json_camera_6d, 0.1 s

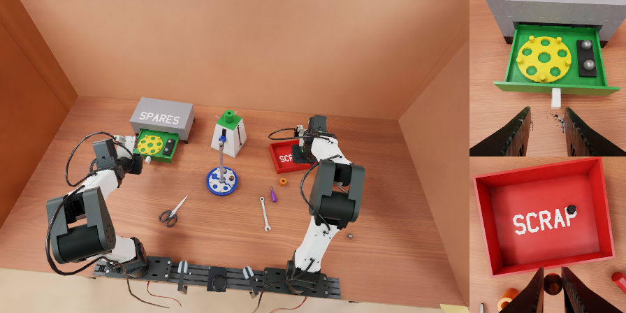R 255 6 1000, -3 21 98, 100 -3 4, 17. L -363 6 951, 8 -25 97, 99 12 -5, 30. Camera 920, 2 -55 -83
{"right": {"position": [0.255, 0.006, 1.000], "rotation": [-0.033, -0.978, 0.205, 0.999, -0.025, 0.039], "gripper": 0.017}, "left": {"position": [-0.363, 0.006, 0.951], "rotation": [0.105, -0.961, -0.255, 0.991, 0.122, -0.054], "gripper": 0.030}}

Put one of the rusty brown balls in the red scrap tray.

{"right": {"position": [0.287, -0.030, 1.038], "rotation": [-0.136, -0.980, 0.149, 0.987, -0.121, 0.105], "gripper": 0.002}, "left": {"position": [-0.363, 0.006, 0.951], "rotation": [0.105, -0.961, -0.255, 0.991, 0.122, -0.054], "gripper": 0.030}}
